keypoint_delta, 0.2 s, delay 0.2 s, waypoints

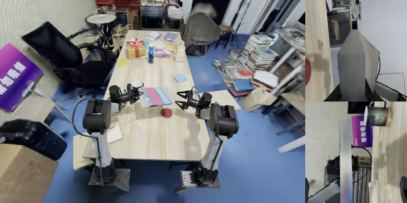R 194 647 573, -90 2 43, 4 100 5, 98. L -59 628 583, 94 2 33, 4 -100 -5, 18. Camera 802, 2 77 64, 100 -3 0

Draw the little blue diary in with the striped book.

R497515492498493490490503478 L510532490507518479509482473
